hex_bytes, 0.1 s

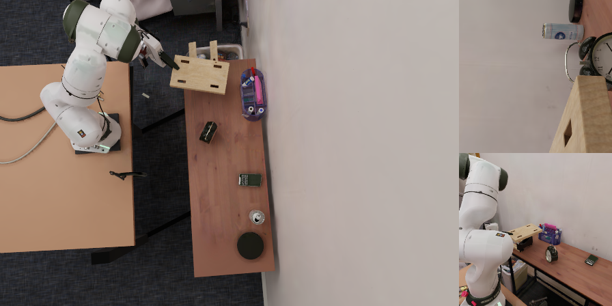R -218 1290 549, 75 2 -66, -2 100 1, 20. Camera 1456, 1 99 14, 100 -1 0

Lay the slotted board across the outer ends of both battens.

6E582471780578680DFFF
